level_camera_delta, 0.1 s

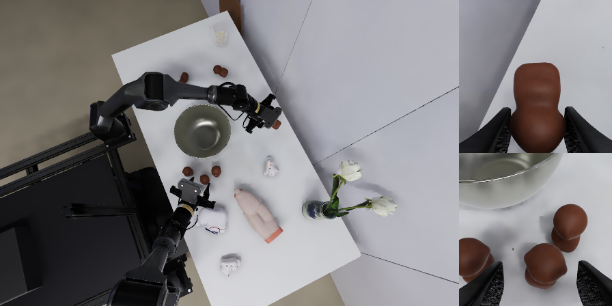R -106 875 95, 27 65 71, 94 0 -35, 56. L 155 877 342, 58 82 -1, -55 38 -74, 39. Camera 953, 0 97 23, 100 0 0

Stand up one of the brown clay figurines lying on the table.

R500500500500500500501 L502504490518517504461
